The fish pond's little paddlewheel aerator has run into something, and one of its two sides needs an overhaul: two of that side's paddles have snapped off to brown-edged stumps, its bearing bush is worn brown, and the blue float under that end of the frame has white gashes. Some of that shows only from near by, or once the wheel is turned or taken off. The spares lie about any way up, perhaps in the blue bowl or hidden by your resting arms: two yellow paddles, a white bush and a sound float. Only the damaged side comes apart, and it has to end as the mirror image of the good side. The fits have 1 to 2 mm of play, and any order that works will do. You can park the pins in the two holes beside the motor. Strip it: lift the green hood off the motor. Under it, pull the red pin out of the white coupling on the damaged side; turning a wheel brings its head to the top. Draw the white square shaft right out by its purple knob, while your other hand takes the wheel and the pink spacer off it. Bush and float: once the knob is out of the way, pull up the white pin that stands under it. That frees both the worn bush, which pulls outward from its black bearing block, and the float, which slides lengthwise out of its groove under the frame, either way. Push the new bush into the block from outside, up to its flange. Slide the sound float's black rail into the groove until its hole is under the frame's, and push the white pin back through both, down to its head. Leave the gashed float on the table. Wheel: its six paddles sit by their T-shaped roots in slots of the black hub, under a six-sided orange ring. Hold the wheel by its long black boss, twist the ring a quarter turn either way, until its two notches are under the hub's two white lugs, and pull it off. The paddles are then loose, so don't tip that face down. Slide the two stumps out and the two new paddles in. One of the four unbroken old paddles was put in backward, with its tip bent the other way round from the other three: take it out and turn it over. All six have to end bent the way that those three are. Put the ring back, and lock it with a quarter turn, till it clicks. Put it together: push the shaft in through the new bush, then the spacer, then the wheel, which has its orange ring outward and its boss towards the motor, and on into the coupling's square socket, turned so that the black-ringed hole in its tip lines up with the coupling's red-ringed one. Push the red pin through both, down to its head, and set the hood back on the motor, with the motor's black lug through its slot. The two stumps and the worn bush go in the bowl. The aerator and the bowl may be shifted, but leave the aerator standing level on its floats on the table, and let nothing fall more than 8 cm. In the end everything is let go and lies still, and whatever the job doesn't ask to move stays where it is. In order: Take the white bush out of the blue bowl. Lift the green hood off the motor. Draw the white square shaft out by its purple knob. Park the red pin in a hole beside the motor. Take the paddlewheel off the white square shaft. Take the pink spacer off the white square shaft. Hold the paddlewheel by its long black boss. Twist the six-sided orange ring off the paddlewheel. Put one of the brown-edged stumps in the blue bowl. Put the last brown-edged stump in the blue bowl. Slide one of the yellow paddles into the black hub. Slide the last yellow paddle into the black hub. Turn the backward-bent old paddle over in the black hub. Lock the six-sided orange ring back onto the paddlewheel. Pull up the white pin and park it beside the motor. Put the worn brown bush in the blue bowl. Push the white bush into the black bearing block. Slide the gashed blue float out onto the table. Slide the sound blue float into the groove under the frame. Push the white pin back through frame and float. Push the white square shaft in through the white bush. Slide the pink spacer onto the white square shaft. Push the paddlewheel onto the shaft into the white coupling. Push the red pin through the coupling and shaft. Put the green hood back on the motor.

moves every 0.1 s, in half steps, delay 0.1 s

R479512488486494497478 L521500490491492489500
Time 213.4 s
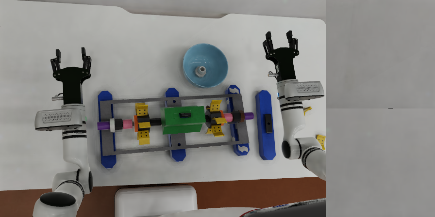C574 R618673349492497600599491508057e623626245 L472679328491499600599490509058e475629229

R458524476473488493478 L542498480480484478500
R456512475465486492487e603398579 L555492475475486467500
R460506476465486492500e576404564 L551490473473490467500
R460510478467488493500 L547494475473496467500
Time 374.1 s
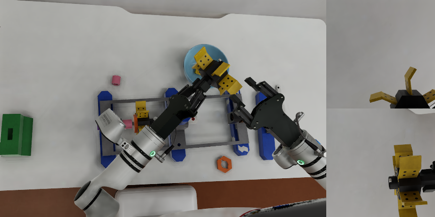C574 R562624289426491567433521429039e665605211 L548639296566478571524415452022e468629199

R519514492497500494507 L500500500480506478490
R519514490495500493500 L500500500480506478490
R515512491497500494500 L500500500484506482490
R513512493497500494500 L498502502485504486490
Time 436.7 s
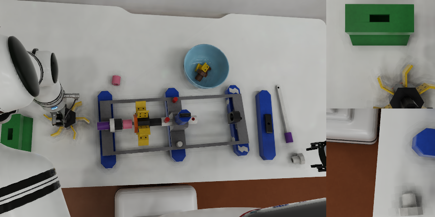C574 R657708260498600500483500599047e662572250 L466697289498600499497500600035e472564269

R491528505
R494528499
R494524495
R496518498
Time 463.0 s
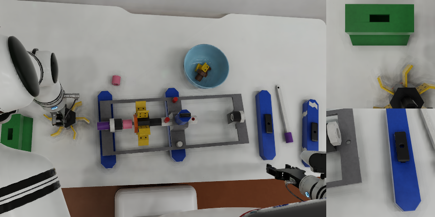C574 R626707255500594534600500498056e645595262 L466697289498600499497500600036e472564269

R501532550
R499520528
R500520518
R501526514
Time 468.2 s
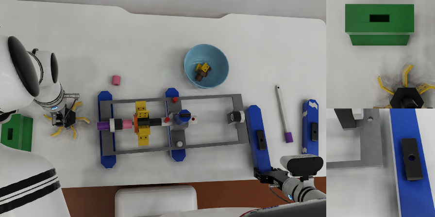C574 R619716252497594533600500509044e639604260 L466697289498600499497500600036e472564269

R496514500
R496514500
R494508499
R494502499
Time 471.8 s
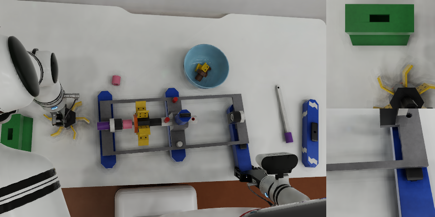C574 R604719253497595532600500510044e628609262 L466697289498600499497500600036e472564269

R499500506
R501500506
R503500508
R503500514
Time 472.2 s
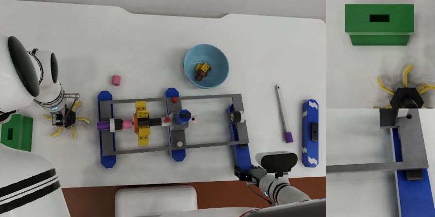C574 R604719253497595532600500510044e628609263 L466697289498600499497500600036e472564269

R500500520
R502498524
R502498524
R502498524
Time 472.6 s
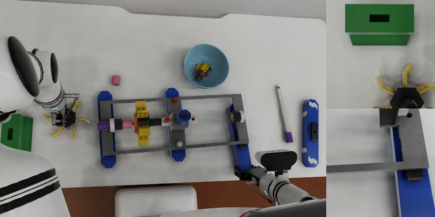C574 R604719253497595530600500510044e628608263 L466697289498600499497500600036e472564269

R502498522506500499490
R502498520
R502498520
R502498520
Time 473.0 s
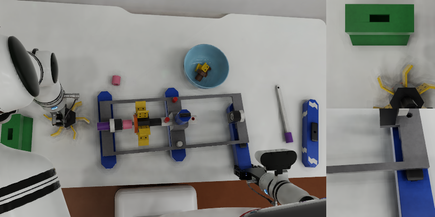C574 R604719254497595530600500510044e628608263 L466697289498600499497500600036e472564269

R502498520
R502498520
R502498520
R502498520
R502498520
R502498520
R502498520
R502498520
R503498512
R503498506
R502498500
R503500494
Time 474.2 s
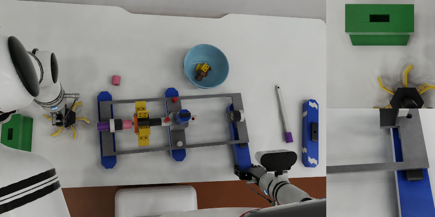C574 R604719254497595532600500510044e628608263 L466697289498600499497500600036e472564269

R503500488
R504500484
R501500488
R501500494
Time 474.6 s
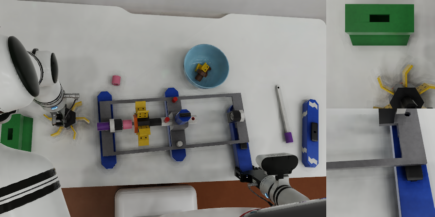C574 R605719252497594533599499510044e628610262 L466697289498600499497500600036e472564269

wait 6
R502500504
R501500510
R503500514
R502500516
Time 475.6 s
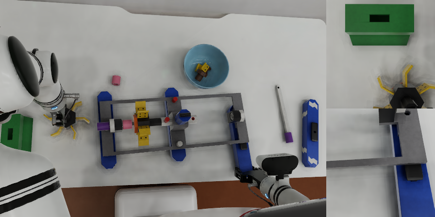C574 R604719252497595533600500510044e628610262 L466697289498600499497500600036e472564269

R503500510
R503500506
R504500504
R502500504
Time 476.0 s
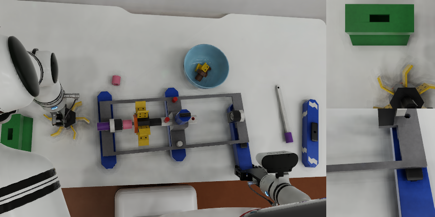C574 R605719254497594533600500510044e628609262 L466697289498600499497500600036e472564269

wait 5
R502500504
R503500506500498500490
R501498506
R496498504
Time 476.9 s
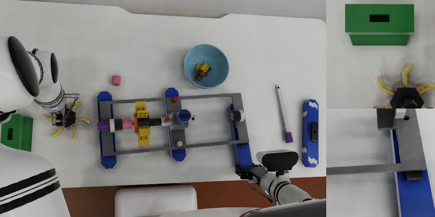C574 R605719255497594533599499510044e629608263 L466697289498600499497500600036e472564269

R498500502
R498500504
R499500508
R499500514
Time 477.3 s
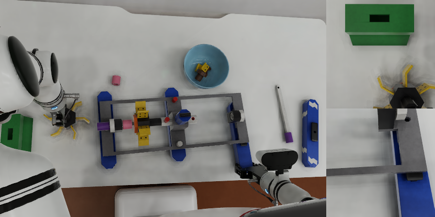C574 R605719255497595533599499511044e628608263 L466697289498600499497500600036e472564269

R498500516
R499500510
R502500504
hold
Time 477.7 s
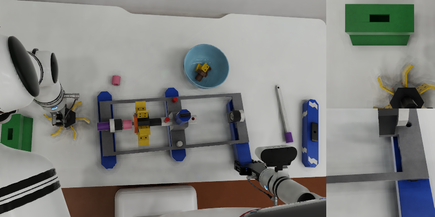C574 R604719258497594533599499511044e628606264 L466697289498600499497500600036e472564269

hold
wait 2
R498498520
R496498538
R496498538
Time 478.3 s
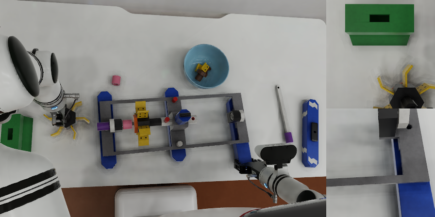C574 R604719260497595532599500511044e628605265 L466697289498600499497500600036e472564269

R497500528
R497500526
R498500524
R498498518
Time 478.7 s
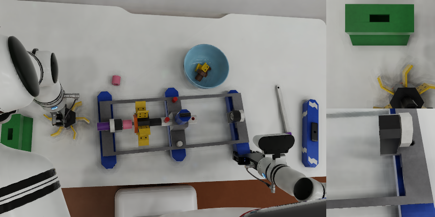C574 R604719266497594533599499511044e627602267 L466697289498600499497500600036e472564269

R498498516
R499500514
R498500516
R499500514
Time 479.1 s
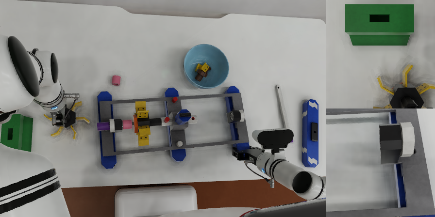C574 R603719269497595533599499511044e626600268 L466697289498600499497500600036e472564269

R499500510
R500500504
hold
hold
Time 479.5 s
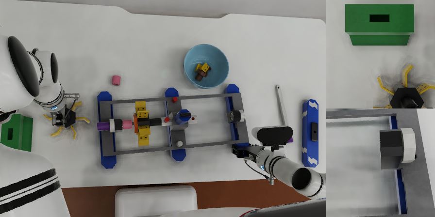C574 R603719270497594533599499511044e626599269 L466697289498600499497500600036e472564269

hold
R500500500500502500514
R500500500500502500510
R500500500500500500507
hold
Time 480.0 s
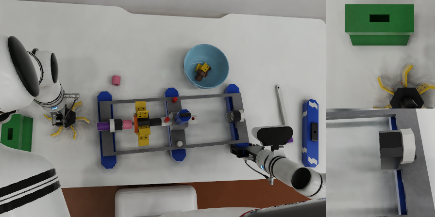C574 R603719270497594533599499510053e626599269 L466697289498600499497500600036e472564269

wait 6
R501466488
R502434478
R479432486494506503500
R454442495485512507500
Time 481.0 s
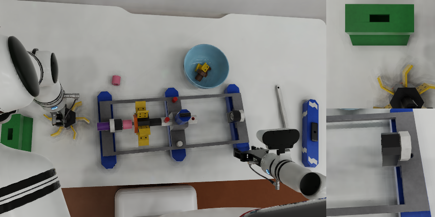C574 R602711267497595531600500510053e626594271 L466697289498600499497500600036e472564269

R435460503479516510500
R435474505477518508500
R453484509483512504500
R449484507486512503476
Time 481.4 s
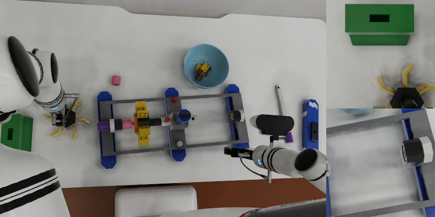C574 R591704266494598517600506498053e619582275 L466697289498600499497500600036e472564269

R439482504482518500476
R435482503484514502485
R435484503486514501500
R434484501486518499500
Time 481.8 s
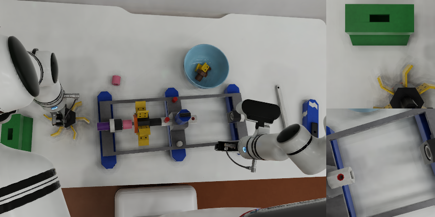C574 R580701267495600506599506487029e607572276 L466697289498600499497500600036e472564269

R426480500488518499500
R430482501488520499500
R428482501490522499500
R438484498490520499500
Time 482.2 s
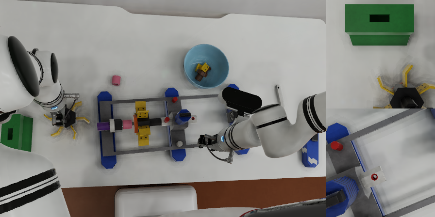C574 R565697268496600499597504474029e594567274 L466697289498600499497500600036e472564269

R464492494492512499500
R474496495492512499500
R472494495490510499500
R468494495492508501500
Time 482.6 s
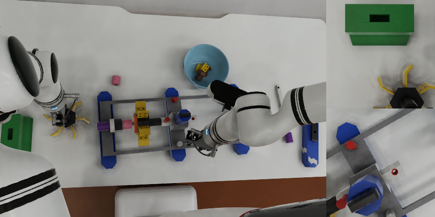C574 R556695269495600494594502465029e593569274 L466697289498600499497500600036e472564269

R481496492492508501500
R483498492492506501500
R486498497494506499500
R486498495496504500500
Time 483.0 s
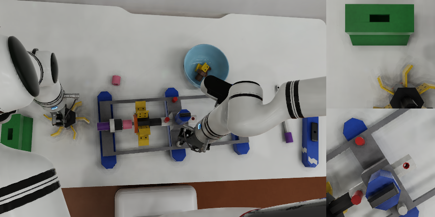C574 R552693269494599490592501461029e593572274 L466697289498600499497500600036e472564269

R487498493496504500500
R486498495494504501500
R488498495
R494500495
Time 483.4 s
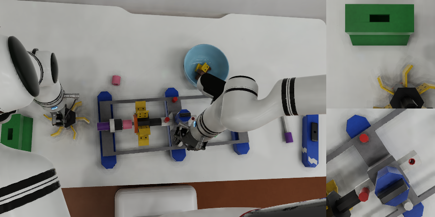C574 R549693269493599488591501459029e592573274 L466697289498600499497500600036e472564269

R499500494
R501502494
R501502494
R501500494
R500500496
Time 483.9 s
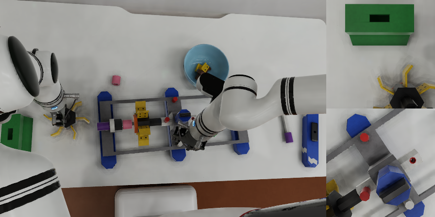C574 R548693269493599487591501458029e592574274 L466697289498600499497500600036e472564269

hold
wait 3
R507524513
R512544523
R516546520
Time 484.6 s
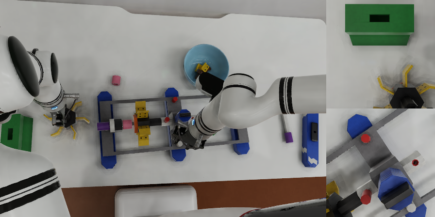C574 R549695271493599487591501459029e592576274 L466697289498600499497500600036e472564269

R511532511
R506528505
R502528500
R500526496
